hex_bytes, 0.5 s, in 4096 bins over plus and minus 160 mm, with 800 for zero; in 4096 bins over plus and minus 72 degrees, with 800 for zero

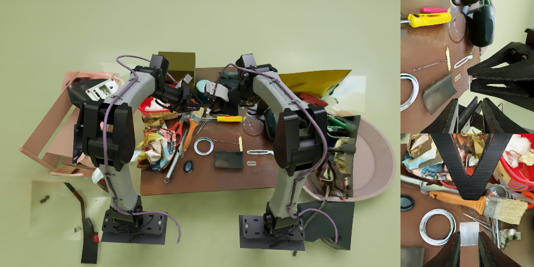R 49 686 478, -69 73 2, 3 0 100, 15. L -3 667 480, 85 53 -2, 53 -85 -3, 21. Camera 850, 0 87 48, 100 0 0

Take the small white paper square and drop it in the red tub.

7F680180E8068037FFDFB81180A87F801800800C4F
